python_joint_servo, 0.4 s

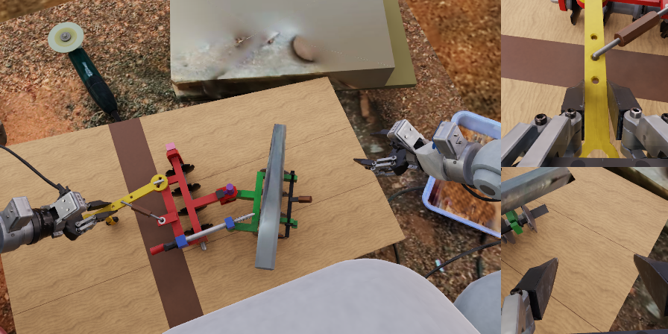R joints 4 -5 -90 109 61 6 -8, 351 -349 274, 58 41 -71, 57 -82 0, 69. L joints -14 -32 96 -78 -53 -18 36, 432 210 218, 12 -71 -70, -99 -16 0, 18. Camera 101 9 1213, 30 -11 -95, -35 -94 0
right.servo_j([0.073, -0.087, -1.567, 1.904, 1.068, 0.113, -0.147])
right.gripper.move(0.069)
left.servo_j([-0.239, -0.553, 1.681, -1.357, -0.921, -0.311, 0.635])
left.gripper.move(0.018)

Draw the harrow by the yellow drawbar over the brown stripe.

right.gripper.move(0.070)
left.servo_j([-0.209, -0.508, 1.656, -1.242, -0.923, -0.399, 0.745])
left.gripper.move(0.000)
